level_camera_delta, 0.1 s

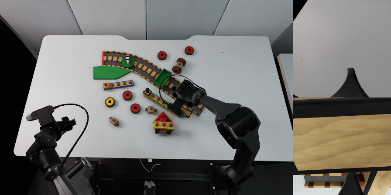R 185 906 351, 16 97 20, -79 0 61, 58. L -348 754 190, -23 82 52, 91 0 41, 53. Camera 954, 0 93 37, 100 0 0

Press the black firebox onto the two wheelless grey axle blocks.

R501509503501501501501 L500500500500500500501
